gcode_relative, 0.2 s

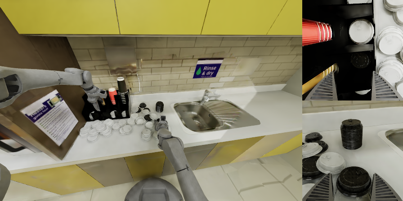R 592 -58 35, 84 -4 -55, -7 -100 -4, 88. L 675 486 151, 32 15 -94, -95 -2 -32, 81. Base. Camera 58 25 648, 81 0 -58, 0 -100 0

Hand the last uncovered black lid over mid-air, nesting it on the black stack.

T1 G91 G1 X6.8 Y-2.1 Z-2.4 A-0.4 B-0.2 C0.1 S82.9
T2 G91 G1 X0.0 Y0.0 Z0.0 A0.0 B0.0 C0.0 S80.8
